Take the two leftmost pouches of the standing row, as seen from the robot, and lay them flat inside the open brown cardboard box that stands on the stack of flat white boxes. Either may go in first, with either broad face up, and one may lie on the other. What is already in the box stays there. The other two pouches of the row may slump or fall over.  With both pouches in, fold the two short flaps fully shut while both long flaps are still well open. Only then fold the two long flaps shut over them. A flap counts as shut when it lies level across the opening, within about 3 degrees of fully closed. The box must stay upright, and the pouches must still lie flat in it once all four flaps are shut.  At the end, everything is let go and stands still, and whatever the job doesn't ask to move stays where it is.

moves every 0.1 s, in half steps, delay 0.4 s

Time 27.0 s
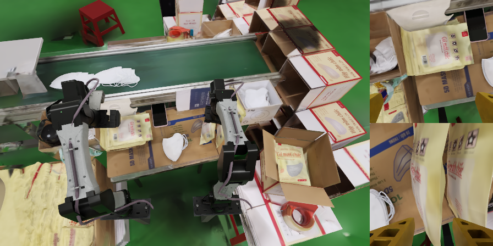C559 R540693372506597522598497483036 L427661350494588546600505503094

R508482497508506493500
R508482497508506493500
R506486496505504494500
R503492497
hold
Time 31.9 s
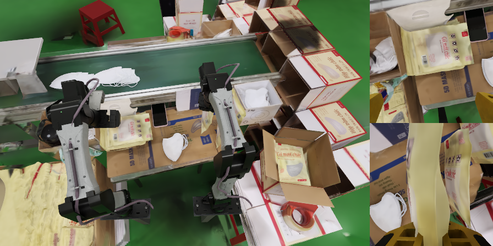C559 R535670374516594530597490480008 L427661350494588546600505503094

R559432457517496481492
R559442457514494480492
R567448454511494476492
R580448444508496473492
R560456450506496476492
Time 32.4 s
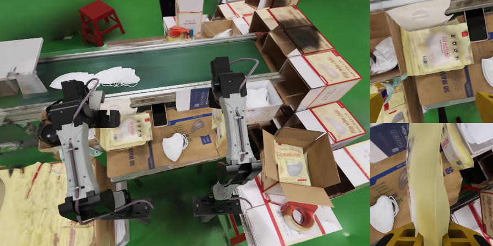C559 R544653368522589541596487477008 L427661350494588546600505503094

R561464448503494475492
R566472446497496472492
R578470439495496467492
R558470449497496472492
R559470448496496470493
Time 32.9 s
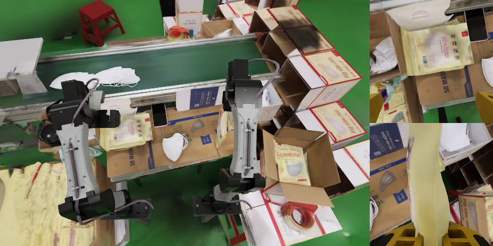C559 R556646361530584545595477479008 L427661350494588546600505503094

R566474446494496469493
R577474441493498466493
R557474451495498472493
R554476448492496470493
R561478447490498469493
